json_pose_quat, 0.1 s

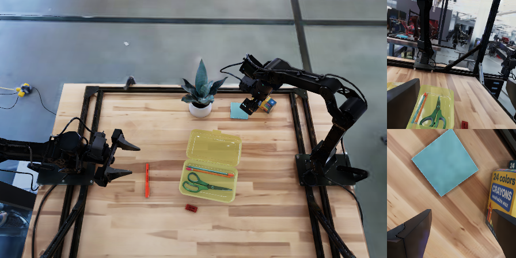R 252 -234 110, 11 3 -99, 76 -65 7, 54. L -33 209 232, -16 -98 6, -96 17 20, 80. Camera -301 26 1046, 42 -1 -91, 0 -100 1
{"right": {"position": [0.252, -0.234, 0.110], "rotation": [0.011, 0.907, 0.417, 0.055], "gripper": 0.054}, "left": {"position": [-0.033, 0.209, 0.232], "rotation": [0.601, 0.493, -0.475, 0.412], "gripper": 0.080}}

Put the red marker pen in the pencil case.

{"right": {"position": [0.285, -0.272, 0.110], "rotation": [0.009, 0.926, 0.377, 0.019], "gripper": 0.055}, "left": {"position": [-0.034, 0.209, 0.232], "rotation": [0.601, 0.493, -0.476, 0.412]}}
